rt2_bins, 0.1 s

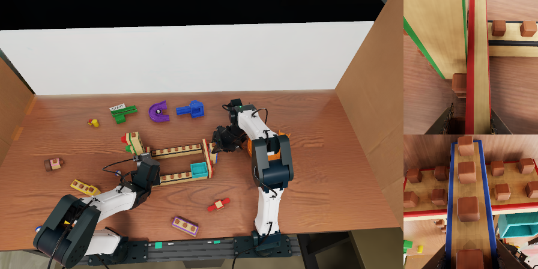R 362 -101 108, -6 57 -82, -99 -12 -1, 32. L 296 169 52, 72 8 -69, 12 -99 1, 27. Camera -150 -30 964, 56 -2 -83, -4 -100 0

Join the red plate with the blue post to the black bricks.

0 128 128 128 128 128 128 255 128 128 128 128 128 128 255
